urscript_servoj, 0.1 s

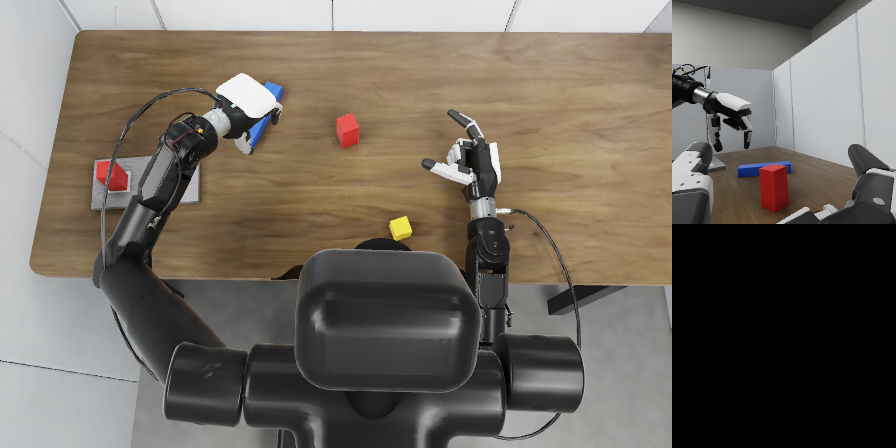R joints 1 -4 -1 -13 14 14 3, 447 -169 128, 48 80 37, 87 -49 -6, 105, tips -4 73 186, -4 199 180, -14 122 115, -33 124 111, -52 127 109. L joints -26 35 -19 -5 39 -7 -49, 487 178 97, -2 -11 -99, 76 -64 5, 62, tips 9 100 184, 8 181 179, 17 124 114, 36 124 110, 55 127 108. Camera -38 35 1065, 32 0 -95, -3 -100 -2
servoj([0.0105, -0.0642, -0.0187, -0.2228, 0.2530, 0.2374, 0.0507]) # right
rq_move(0) # right
set_thumb([-0.004, 0.073, 0.186]) # right
set_index([-0.004, 0.199, 0.180]) # right
set_middle([-0.014, 0.122, 0.115]) # right
set_ring([-0.033, 0.124, 0.111]) # right
set_little([-0.052, 0.127, 0.109]) # right
servoj([-0.4565, 0.6038, -0.3379, -0.0821, 0.6862, -0.1304, -0.8540]) # left
rq_move(104) # left
set_thumb([0.009, 0.100, 0.184]) # left
set_index([0.008, 0.181, 0.179]) # left
set_middle([0.017, 0.124, 0.114]) # left
set_ring([0.036, 0.124, 0.110]) # left
set_little([0.055, 0.127, 0.108]) # left

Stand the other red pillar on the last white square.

servoj([-0.5315, 0.5776, -0.4089, -0.0296, 0.6793, -0.1665, -0.8311]) # left
rq_move(84) # left
